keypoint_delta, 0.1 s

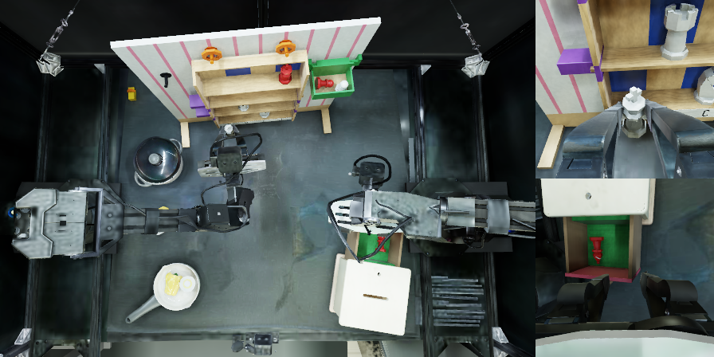R 226 717 -31, 23 96 -17, -96 25 13, 36. L -83 732 193, -12 24 96, 99 1 12, 17. Camera 855, 1 99 11, 100 -1 0

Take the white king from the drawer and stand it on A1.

R500500500504499500495501501 L507501508469502497503502498
